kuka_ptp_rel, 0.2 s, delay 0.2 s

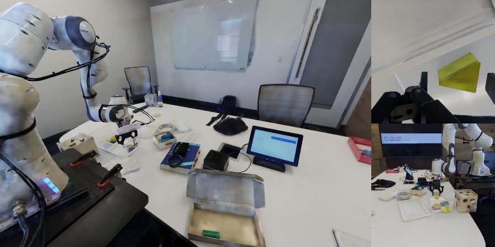R joints 21 49 -1 -126 2 175 -51, 467 164 44, 0 -2 -100, -92 38 -1, 66. Camera -49 -613 633, 76 47 -46, 51 -86 -2

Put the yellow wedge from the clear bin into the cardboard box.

PTP_REL {A1 0.01, A2 0.09, A3 0.03, A4 -0.57, A5 0.01, A6 0.66, A7 0.03}
GRIP(65.1)
